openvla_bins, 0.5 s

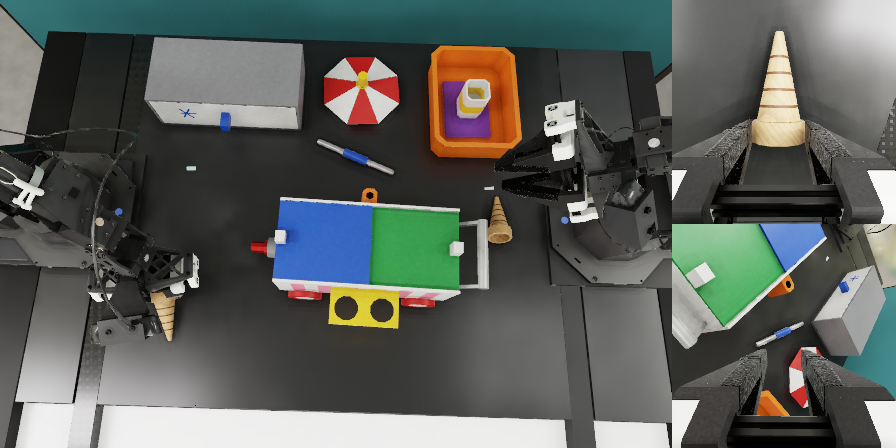R 220 -62 598, -82 13 55, -48 -68 -56, 28. L -282 116 761, 3 51 86, -99 14 -5, 38. Camera 791, 1 -26 -97

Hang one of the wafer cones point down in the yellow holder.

128 128 128 128 128 128 124 128 124 114 133 128 131 0
